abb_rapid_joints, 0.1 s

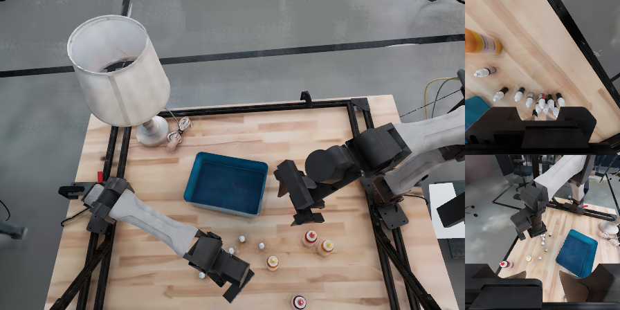R joints 0 76 86 -51 0 -1, -109 -132 296, -25 71 -66, 94 33 1, 72. L joints -14 132 116 -72 1 14, -183 88 78, -2 -2 -100, -74 67 0, 24. Camera -315 -61 1001, 45 8 -89, 0 -100 -9
T_ROB_R: MoveAbsJ [0.0,76.5,85.9,-50.5,-0.4,-1.0], vmax, fine, tool0;
T_ROB_R: g_MoveTo 72.2;
T_ROB_L: MoveAbsJ [-14.1,132.2,115.9,-72.4,0.7,14.5], vmax, fine, tool0;
T_ROB_L: g_MoveTo 24.0;

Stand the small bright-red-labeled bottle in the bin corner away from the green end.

T_ROB_L: MoveAbsJ [-14.2,134.3,116.7,-71.0,0.7,12.3], vmax, fine, tool0;
T_ROB_L: g_MoveTo 24.5;
